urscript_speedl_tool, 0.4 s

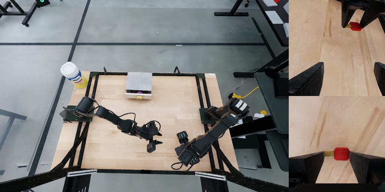R 262 876 15, 0 100 0, 34 0 -94, 45. L 102 827 64, 87 46 -20, -2 -37 -93, 47. Camera 920, 0 92 40, 100 0 0

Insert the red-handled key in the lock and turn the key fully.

speedl(in_tool([-0.059, -0.084, -0.030, -0.06, -0.50, 0.37]), a=5) # right
rq_move(255) # right
speedl(in_tool([0.001, -0.023, -0.054, 0.06, 0.13, -0.67]), a=5) # left
rq_move(108) # left
